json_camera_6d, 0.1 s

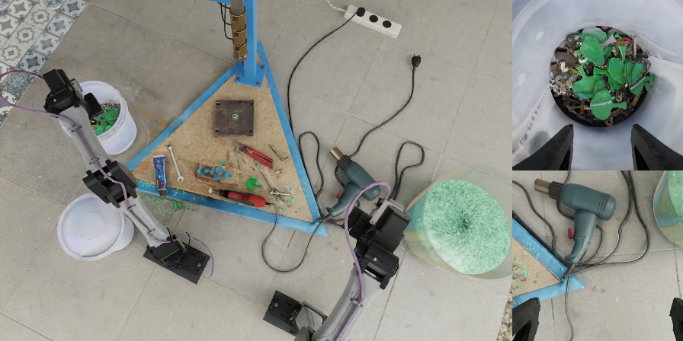R 312 145 982, 25 -17 95, 85 51 -13, 89. L -541 -187 1175, -18 -4 98, 84 -53 13, 40. Camera 1291, 0 -26 -97
{"right": {"position": [0.312, 0.145, 0.982], "rotation": [0.459, -0.846, -0.271, 0.852, 0.506, -0.134], "gripper": 0.089}, "left": {"position": [-0.541, -0.187, 1.175], "rotation": [-0.515, -0.847, -0.130, 0.837, -0.530, 0.134], "gripper": 0.040}}

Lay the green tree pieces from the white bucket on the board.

{"right": {"position": [0.312, 0.145, 0.982], "rotation": [0.458, -0.846, -0.273, 0.853, 0.505, -0.134], "gripper": 0.090}, "left": {"position": [-0.557, -0.190, 1.190], "rotation": [-0.626, -0.751, -0.213, 0.731, -0.659, 0.176], "gripper": 0.020}}
